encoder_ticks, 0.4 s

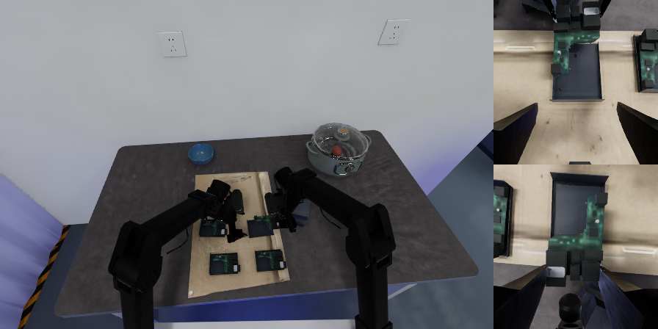R joints 23 118 97 -62 -13 -72, 375 -107 55, -3 26 -97, 100 9 0, 56. L joints -26 113 83 -36 27 54, 368 24 53, 6 -58 -81, -100 -7 -2, 86. Camera -43 28 837, 67 -3 -74, -6 -100 -1
2312,3385,3146,1346,1899,1226,56,1749,3332,2991,1642,2356,2666,86

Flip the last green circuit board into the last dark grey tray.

2312,3385,3147,1346,1897,1226,16,1748,3336,2990,1637,2353,2662,86
